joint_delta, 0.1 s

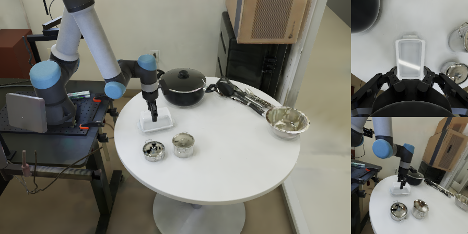R joints -194 -65 139 -166 -90 -24, 412 34 80, 2 0 -100, 16 -99 1, 76. Camera 377 -1081 968, 10 77 -63, 99 -13 0

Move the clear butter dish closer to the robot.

R498510502489500499459
